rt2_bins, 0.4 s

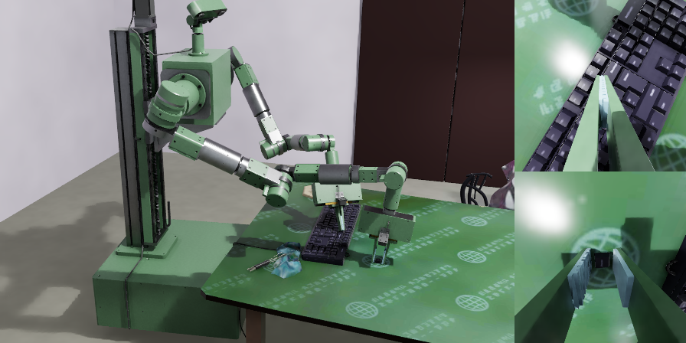R 696 -296 17, -12 1 -99, -99 9 12, 25. L 578 -145 40, 19 -47 -86, -92 -38 0, 0. Base. Head -25 50. Camera 606 -1953 884, -16 93 -34, 99 17 0

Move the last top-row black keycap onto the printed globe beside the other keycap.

0 123 129 146 129 129 127 185 128 128 128 128 128 128 255 128 128 128 128 128
